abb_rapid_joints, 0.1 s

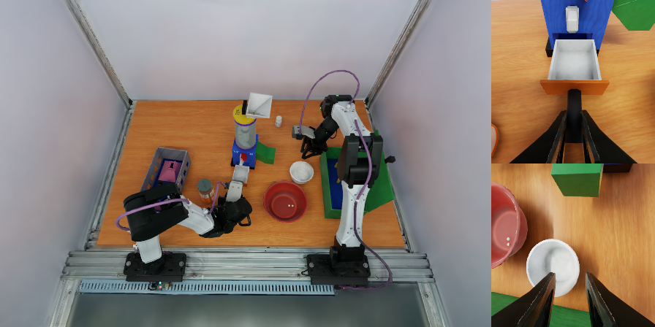R joints 1 131 115 -86 -28 -88, 396 -220 99, -21 47 -86, 97 -1 -24, 30. L joints -65 104 31 28 -45 -35, 256 38 37, 85 -16 -51, -18 -98 1, 15. Camera -160 -12 966, 51 2 -86, 1 -100 -1
T_ROB_R: MoveAbsJ [1.0,131.3,114.7,-86.2,-27.7,-88.1], vmax, fine, tool0;
T_ROB_R: g_MoveTo 30.3;
T_ROB_L: MoveAbsJ [-64.9,103.7,31.1,28.1,-44.7,-35.3], vmax, fine, tool0;
T_ROB_L: g_MoveTo 14.9;

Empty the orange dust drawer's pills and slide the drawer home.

T_ROB_R: g_MoveTo 29.7;
T_ROB_L: MoveAbsJ [-61.5,103.5,30.9,30.1,-40.7,-31.2], vmax, fine, tool0;
T_ROB_L: g_MoveTo 8.7;
